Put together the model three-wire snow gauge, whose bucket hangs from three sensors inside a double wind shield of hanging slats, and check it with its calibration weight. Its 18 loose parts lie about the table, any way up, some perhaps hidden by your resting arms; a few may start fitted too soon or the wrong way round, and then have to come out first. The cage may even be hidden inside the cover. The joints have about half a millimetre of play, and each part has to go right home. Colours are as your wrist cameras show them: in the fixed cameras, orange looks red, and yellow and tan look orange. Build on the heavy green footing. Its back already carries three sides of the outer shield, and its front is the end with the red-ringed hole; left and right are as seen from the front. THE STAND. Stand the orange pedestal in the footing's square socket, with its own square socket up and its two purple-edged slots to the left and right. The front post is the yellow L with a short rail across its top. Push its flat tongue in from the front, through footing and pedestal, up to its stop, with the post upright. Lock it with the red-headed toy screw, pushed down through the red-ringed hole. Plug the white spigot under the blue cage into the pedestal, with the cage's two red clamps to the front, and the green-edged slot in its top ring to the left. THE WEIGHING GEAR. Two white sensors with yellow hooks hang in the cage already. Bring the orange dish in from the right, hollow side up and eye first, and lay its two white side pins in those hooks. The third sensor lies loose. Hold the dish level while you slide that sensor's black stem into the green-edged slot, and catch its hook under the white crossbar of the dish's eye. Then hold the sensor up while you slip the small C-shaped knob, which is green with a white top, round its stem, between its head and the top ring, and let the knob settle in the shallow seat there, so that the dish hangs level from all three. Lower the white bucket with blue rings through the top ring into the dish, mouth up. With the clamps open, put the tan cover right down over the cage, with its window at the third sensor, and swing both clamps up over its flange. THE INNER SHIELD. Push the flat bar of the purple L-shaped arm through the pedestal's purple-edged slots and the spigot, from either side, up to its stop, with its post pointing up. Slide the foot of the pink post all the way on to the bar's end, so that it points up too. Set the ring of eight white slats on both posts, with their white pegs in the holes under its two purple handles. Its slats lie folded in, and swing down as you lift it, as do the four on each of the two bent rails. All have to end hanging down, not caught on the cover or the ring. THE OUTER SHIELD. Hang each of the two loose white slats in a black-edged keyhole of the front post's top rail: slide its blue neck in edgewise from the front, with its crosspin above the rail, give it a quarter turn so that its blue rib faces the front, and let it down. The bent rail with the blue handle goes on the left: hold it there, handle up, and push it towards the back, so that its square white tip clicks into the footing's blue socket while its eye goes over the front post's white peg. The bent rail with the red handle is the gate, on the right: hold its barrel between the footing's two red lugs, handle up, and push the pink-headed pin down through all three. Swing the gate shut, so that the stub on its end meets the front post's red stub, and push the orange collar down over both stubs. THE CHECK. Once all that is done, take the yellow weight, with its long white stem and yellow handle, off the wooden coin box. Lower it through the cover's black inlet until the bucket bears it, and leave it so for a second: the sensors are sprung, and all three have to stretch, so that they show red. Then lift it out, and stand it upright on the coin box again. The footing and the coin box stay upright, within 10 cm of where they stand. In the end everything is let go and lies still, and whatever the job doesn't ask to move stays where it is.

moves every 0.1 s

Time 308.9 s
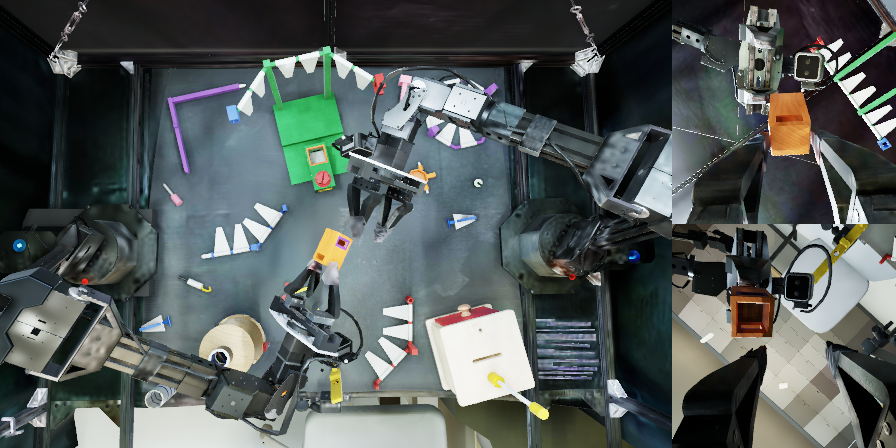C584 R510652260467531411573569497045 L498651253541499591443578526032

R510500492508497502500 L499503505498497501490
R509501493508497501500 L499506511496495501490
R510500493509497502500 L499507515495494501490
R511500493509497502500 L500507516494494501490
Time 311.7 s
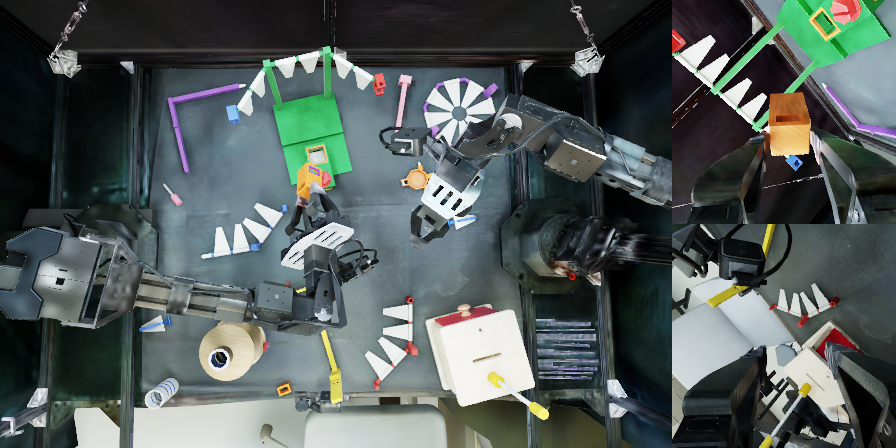C584 R532654262471580447559558556045 L489670284494550587442569457032

R512501506513496502500 L498511511490493498490
R510502505511497502500 L499509508491494498490
R510502506511497502500 L500509509491494498490
R511501507513497502500 L500510508490494497490
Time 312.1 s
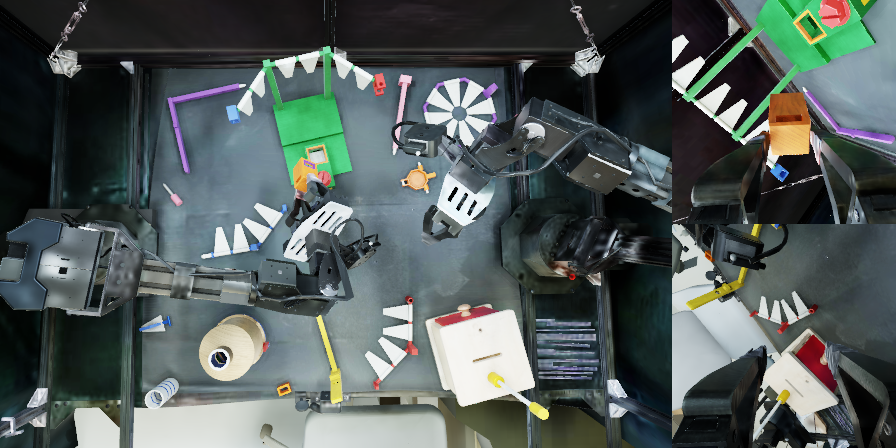C584 R535653264470585456556553564045 L488673287489558581446565446032

R512500508514497503500 L499512509489492497490
R508501506510498502500 L501509507492494498490
R508501507510498502500 L501510506492495498490
R509501509512497502500 L501513506490494497490
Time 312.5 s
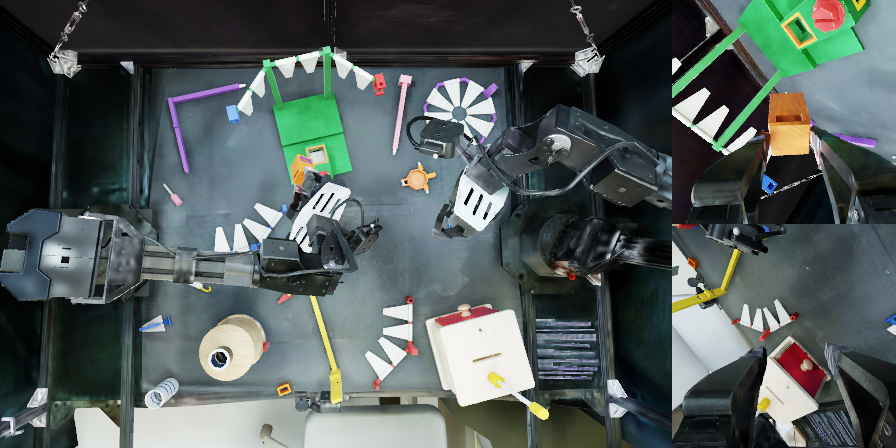C584 R539652267467589468552545573045 L486676291484567572454559434032

R511500510514497502500 L501515507489493497490
R508501508511498501500 L502511506492495497490
R508500508510498501500 L502512506492495497490
R509499510512497502500 L503513504491495497490
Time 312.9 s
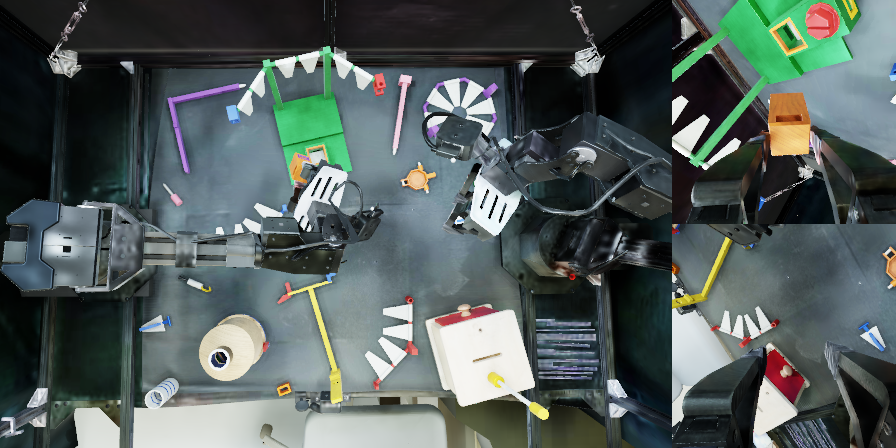C584 R543651270465592480549536579045 L486679293481575563462554425032

R510498512513497502500 L502514506490493496490
R507499509510498502500 L503512506492494497490
R507500509510498501500 L503512505492494497490
R508499511512498501500 L503514504491494497490
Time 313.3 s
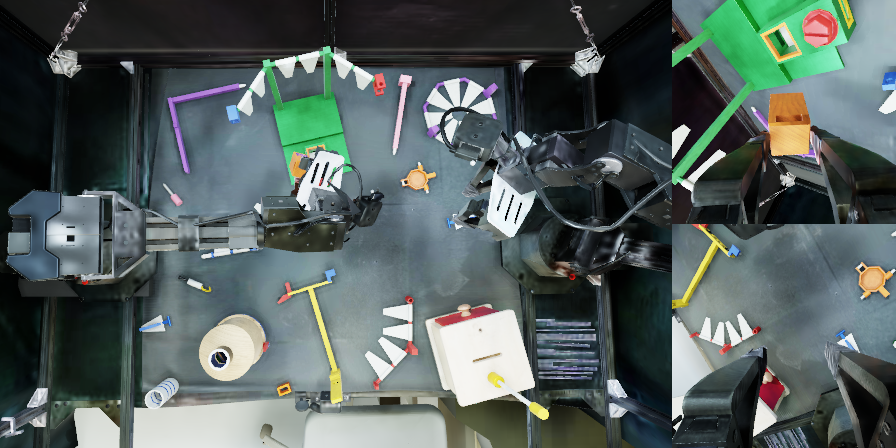C584 R546650274462592491547527584045 L485682296479582554470547417032

R509497512513498502500 L503515505490494496490
R507497511511498502500 L504513505491494496490
R507498511511498501500 L505512505492494496490
R507497512511498501500 L505512503492494496490
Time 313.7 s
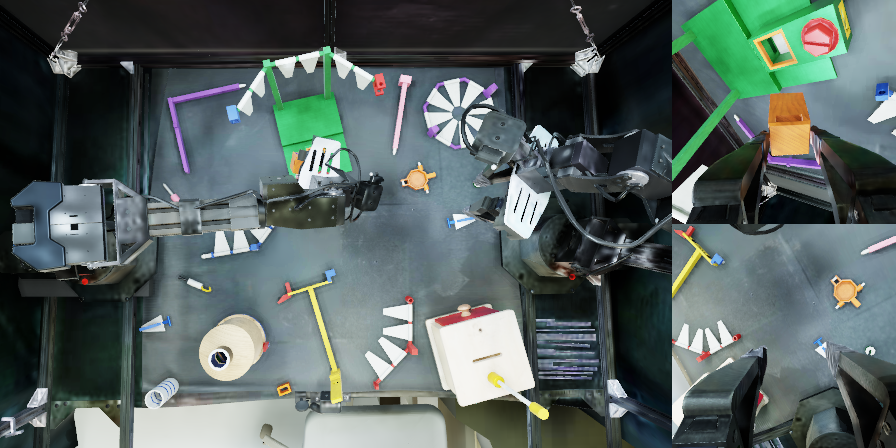C584 R550647277459591502544517588045 L485686298479588544479539411032

R508496512512498501500 L505513504491494495490
R507497512511499501500 L505512504492494495490
R507497511511499502500 L506510504492494495490
R506496511512498502500 L506510504492494495490
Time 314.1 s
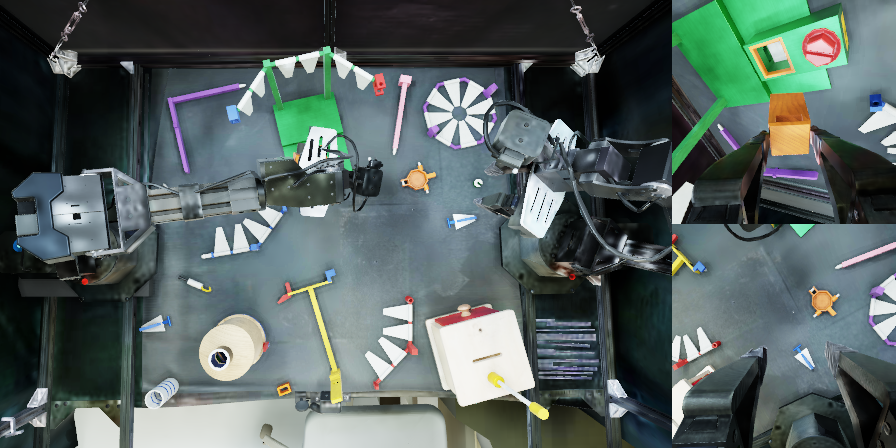C584 R553645281456589514543507590045 L485688300481592534488532406032

R506496512511498501500 L507509503492494495490
R505496511510499500500 L507508503493494495490
R504498509508500500500 L506507502495496496490
R501500506505499500500 L507508503494495495490
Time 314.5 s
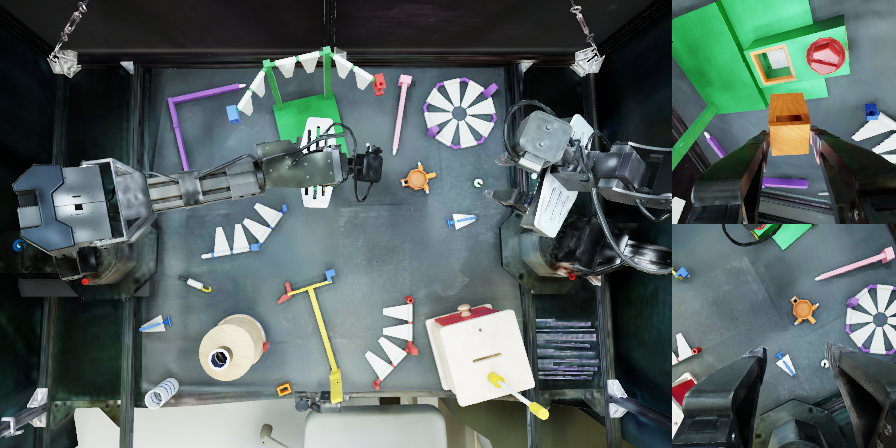C584 R556643283454586522541499591045 L486690302483595526495525403032

R499503503 L508509504492493494490
R497504503 L508508506492492493490
R497504503 L508506505493493494490
R497504503 L508506504494494495490
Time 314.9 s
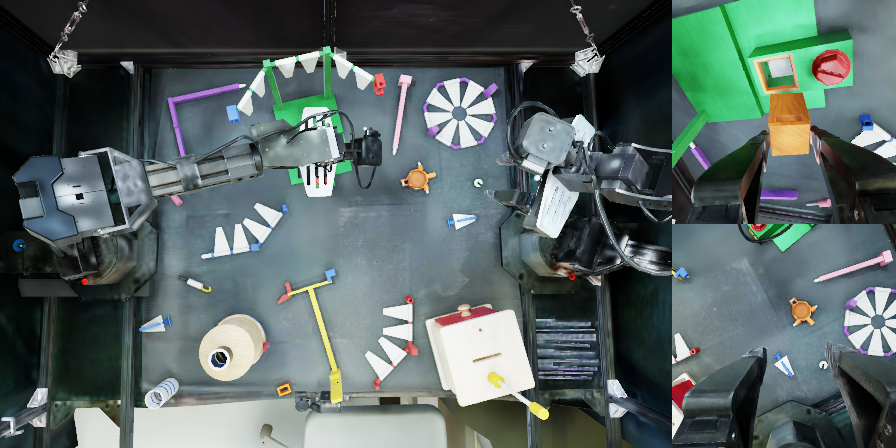C584 R556642283453585523541498591045 L487692304487598517505517402032

R497504503 L508506502494494495490
R497503502 L509505503495495494490
R499502502 L508504503495495495490
L508504503495495495490
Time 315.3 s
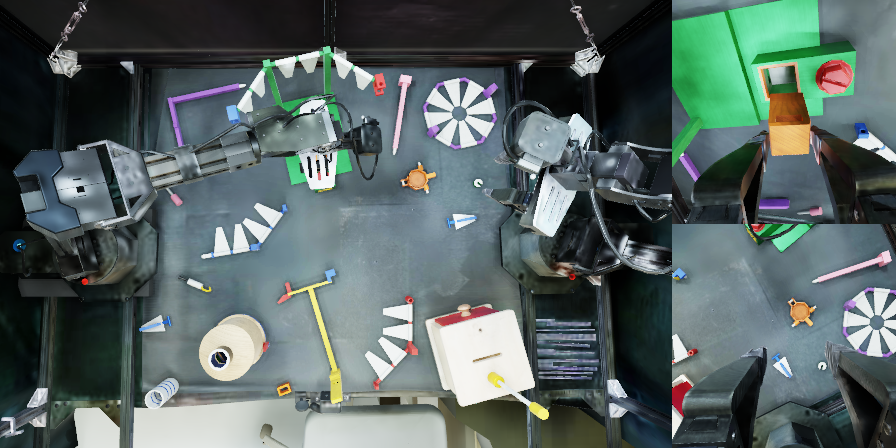C584 R556643284454586523541497591045 L488693306491599510511511401032

L508504503496496495490
L507504501497497496490
L507503501497497497490
L507503501497497497490
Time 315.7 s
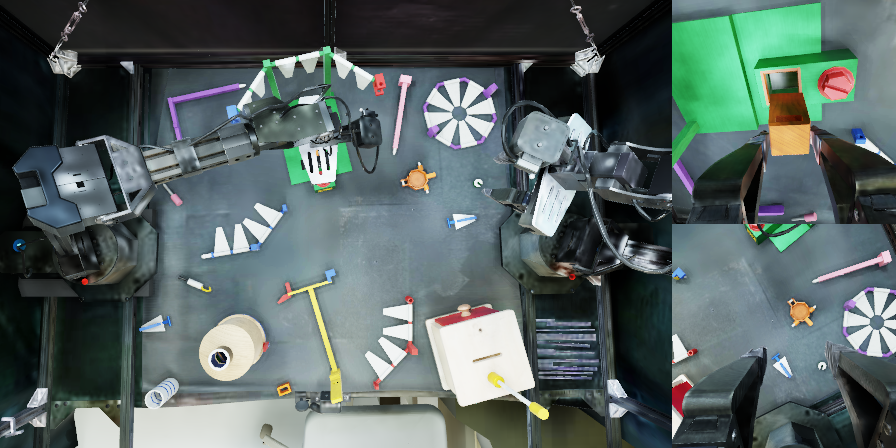C584 R556643284454586523541497591045 L488693307494600507515508401032

L507503503497496496490
L508503503497496496490
L508503503496496496490
L508502503496497496490
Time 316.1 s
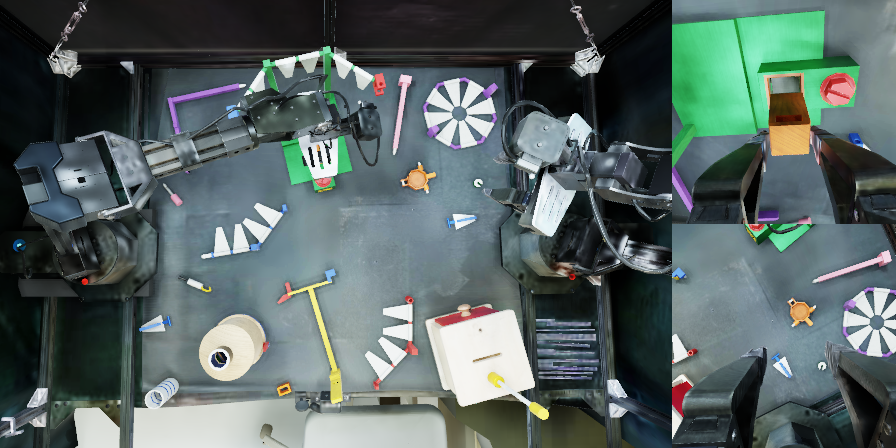C584 R556643284454586523541497591045 L489693308497600504519504402032

L507502503497496495490
L507502503497496495490
L507502502497497496490
L505502500498498498490
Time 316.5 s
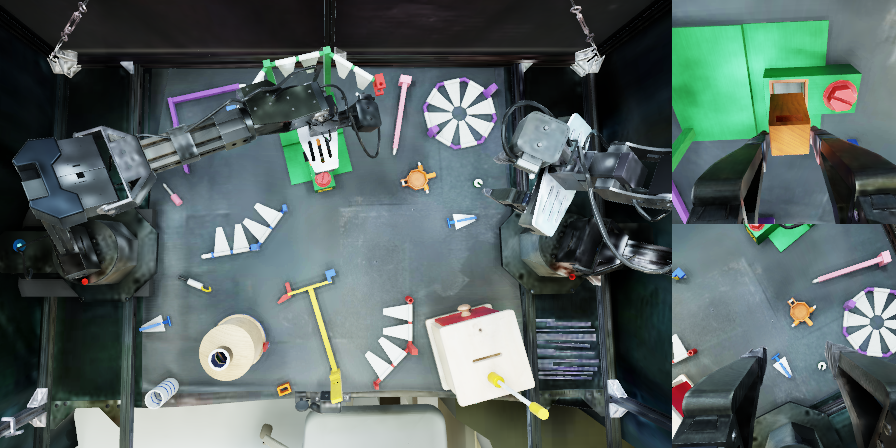C584 R556643284454586523541497591045 L490693310501600501523501403032

L505502499
L505502499
L505502499
L505502499
L505501499
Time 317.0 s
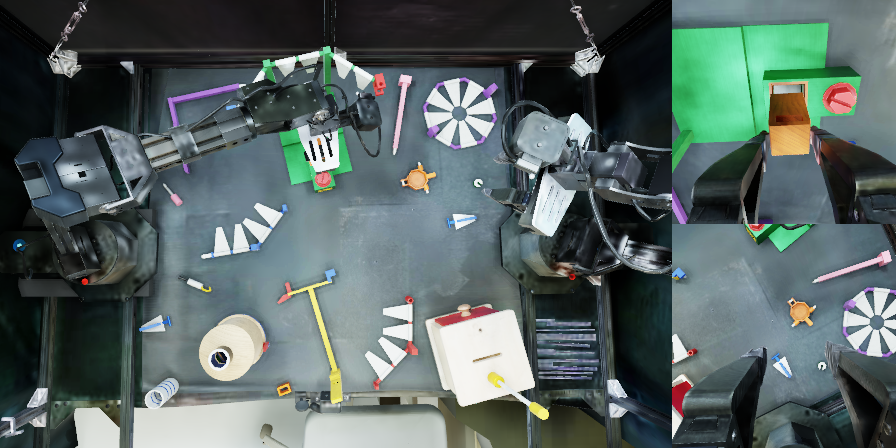C584 R556643284454586523541497591045 L490694310501600500524500403032

L503501499
hold
hold
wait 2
R497504503503497494500
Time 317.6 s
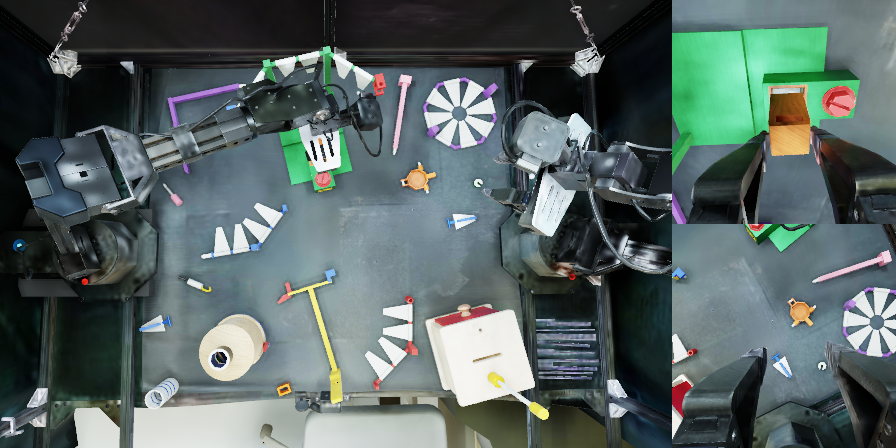C584 R556644284455586523541496591045 L491694310502600500524500403032

R494508506507493487500
R491508507509490484500
R489505507510489485500
R489503508511489486500
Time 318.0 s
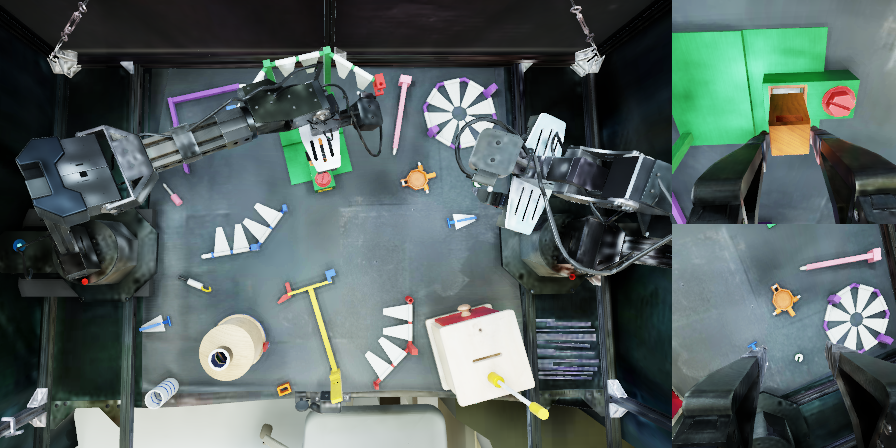C584 R553649286470591528527480594045 L491694310502600500525500403032

R488502508512489486500
R487500507512489486500
R486500506512489486500
R485498506512490486500
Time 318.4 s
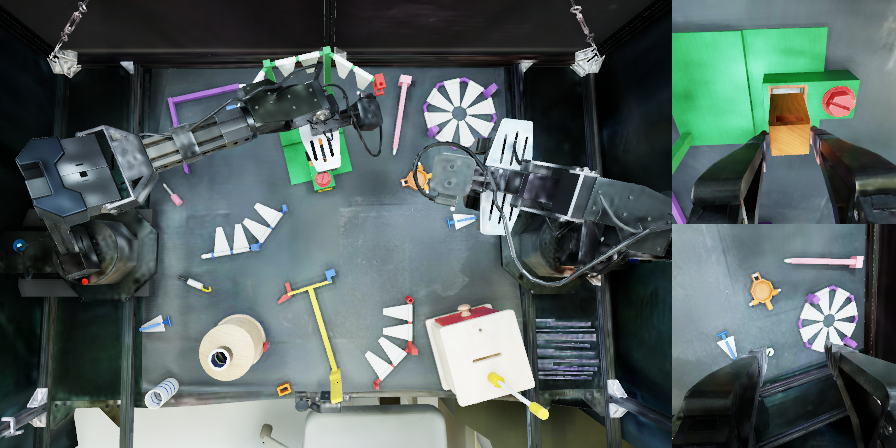C584 R549652288484591538508463593045 L491694310502600500525500403032

R484498505512490487500
R483496504512489488500
R483496503513490488500
R488494502509493493500
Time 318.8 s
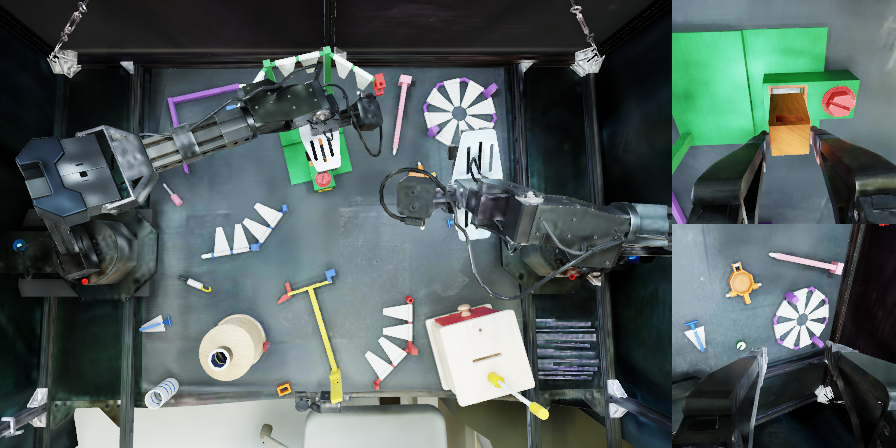C584 R544654289494587549489451586045 L491694310502600500525500403032

R490493501507495496500 L500496494497499500490
R492492501506496497500 L499493489494497500490
R490493500506496497500 L499491486492496500490
R490493500506495497500 L499488487492495500490
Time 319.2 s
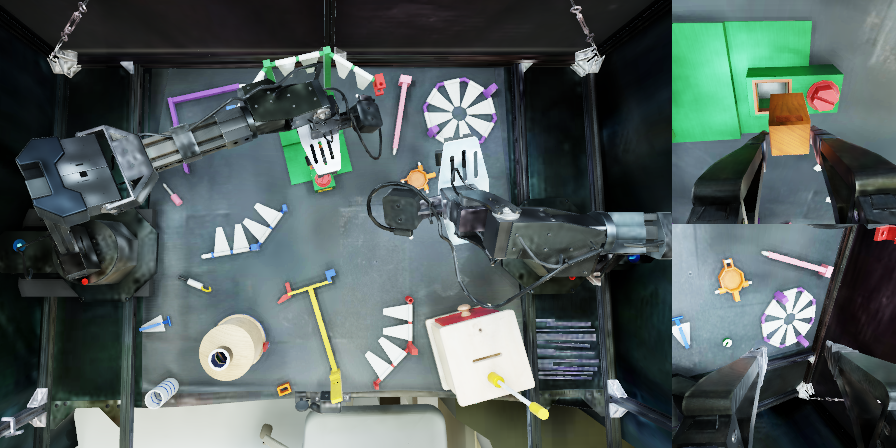C584 R542655289497584554480446582045 L491693306501600493527493404032

R491493500506496497500 L500487489493495499490
R491493500506496497500 L500486489494496499490
R491492500506496498500 L500484489493496498490
R491492499506496498500 L500481490493496498490
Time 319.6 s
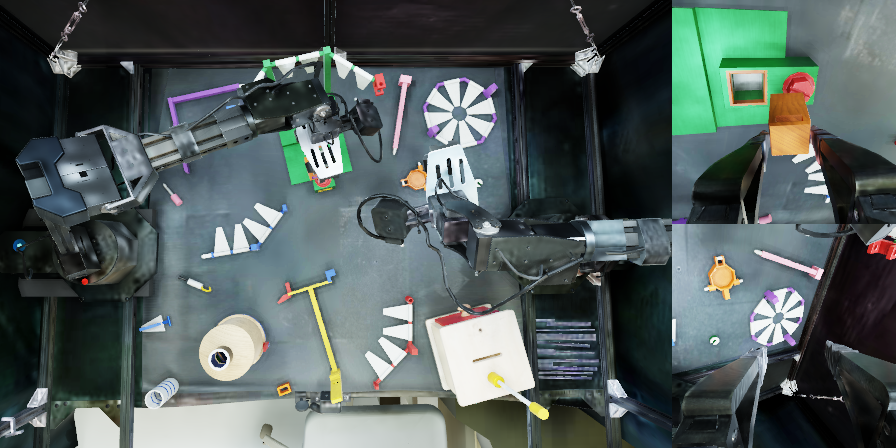C584 R539655289499580560472443577045 L490691301501599484532484406032

R491491499506496498500 L500480490493495498490
R491492499506496497500 L500479490493495498490
R493492499504497499500 L500482494495497498490
R492491498505497499500 L500483493495497498490
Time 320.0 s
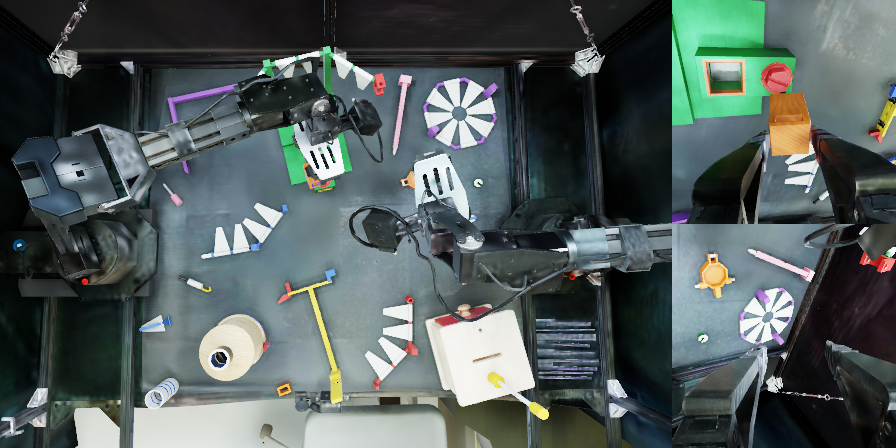C584 R536655289500577564465440572045 L490688297501597476536477410032

R490491498506496499500 L500482491494497498490
R490491497507496498500 L500481488492496498490
R489491497507496497500 L500480488492496498490
R490491498506496498500 L500482490493497498490
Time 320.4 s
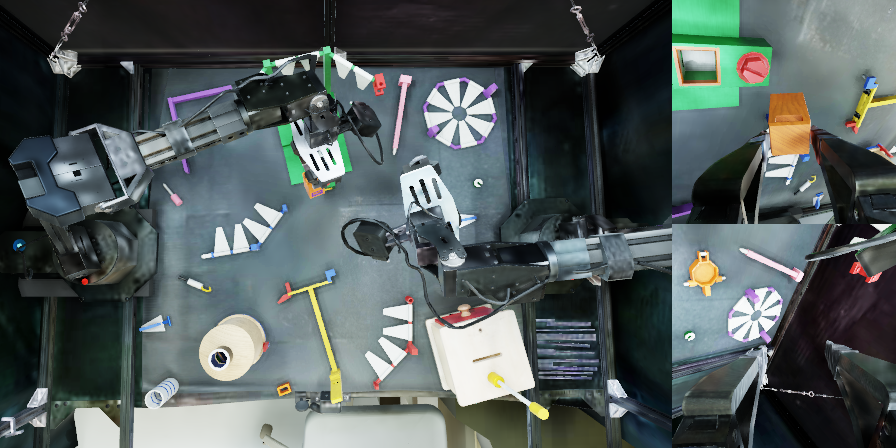C584 R533655287501572569458437566045 L490685292502594467539468414032

R490490497506496498500 L500482490492497498490
R489491495507495498500 L500483488491497498490
R488490495508495498500 L500483487491496498490
R487490494508495497500 L500483487491496498490
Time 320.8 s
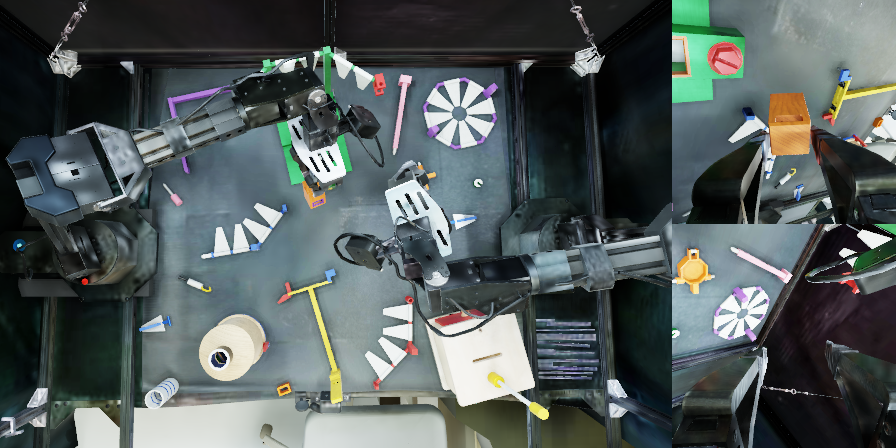C584 R530655286501566575450436557045 L491682287504590457542459419032

R491490496506496499500 L499486491493497499490
R490490495506496499500 L498488490492497499490
R489489494507496499500 L498488487490497499490
R487490492508495498500 L497488485489497499490
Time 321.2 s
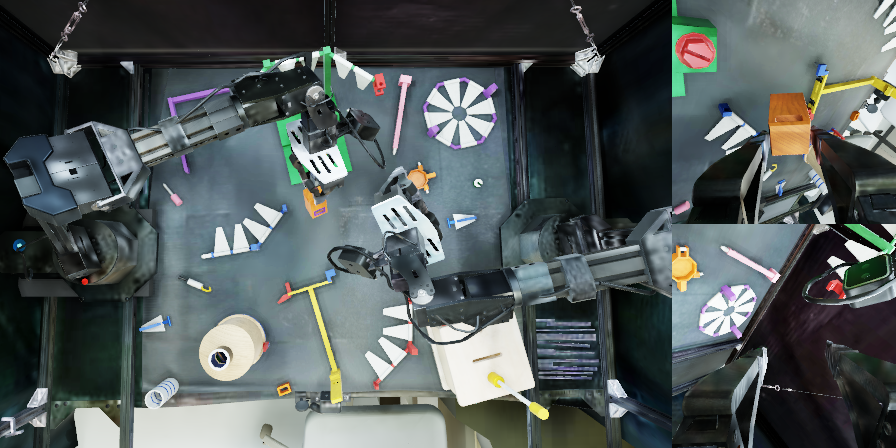C584 R526655284500560580443434549045 L491680283506585448544451425032

R487489492509495498500 L497488485489497500490
R487489491509495498500 L498488485489497500490
R487489490509495498500 L498488485489497500490
R487489489508494498500 L498489486489497500490
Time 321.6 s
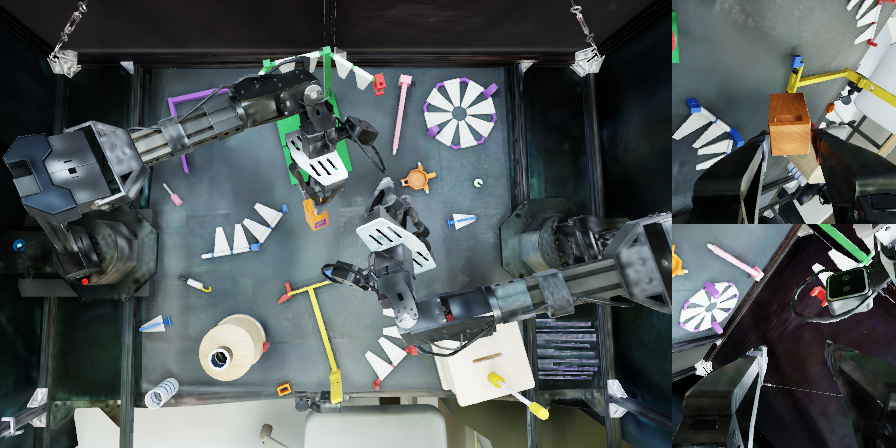C584 R522655280498552586435434538045 L492677277508578438547442433032

R487489489508494498500 L498490486489496500490
R491488493506497501500 L497492491492497499490
R492488493506497501500 L498491492492498499490
R491488491507497501500 L499488491492498499490
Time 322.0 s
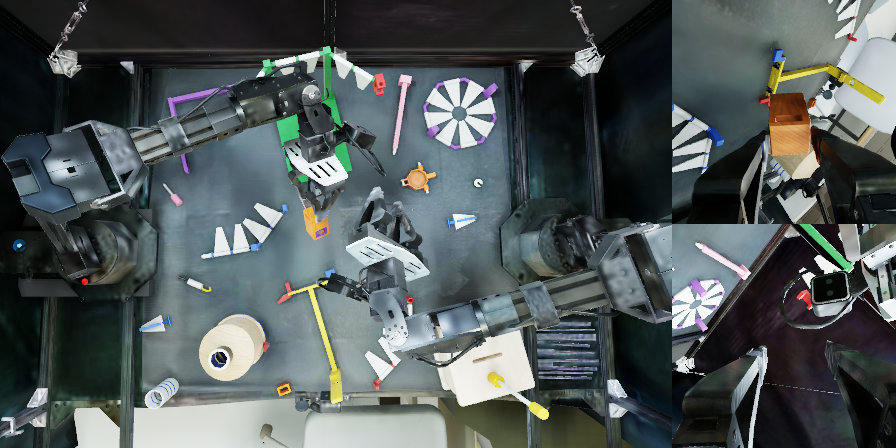C584 R519655278496546589431434531045 L492676274510573432549437440032

R489488488508495500500 L498488490490497500490
R489489487508495499500 L499488489490497500490
R491489490506496500500 L498489492491497499490
R492488490506497501500 L498489493491497499490
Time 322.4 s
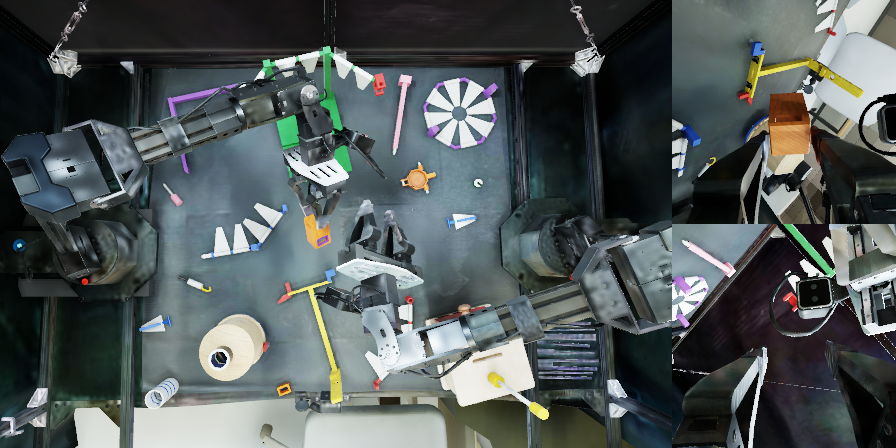C584 R515655273492537592426435520045 L492674270512564424551431449032

R491488489507496501500 L499488493491497499490
R491488486507496501500 L499487493491497500490
R491488485507495501500 L499486492491497500490
R491488486507495501500 L499487493491497500490
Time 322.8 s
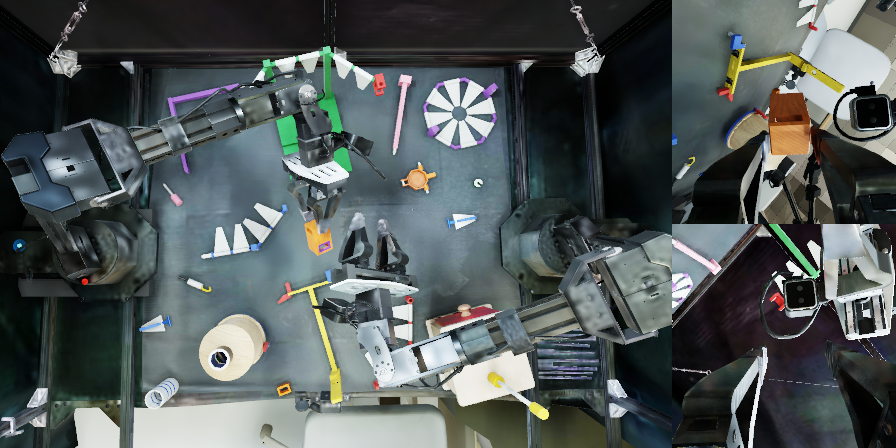C584 R512655269488530595424436510045 L493671267514557419553426458032

R491488486507496501500 L499487494491497499490
R492488486507496501500 L499487495491497499490
R493487485507496502500 L500486495491497499490
R493487485507496502500 L500485495490497499490
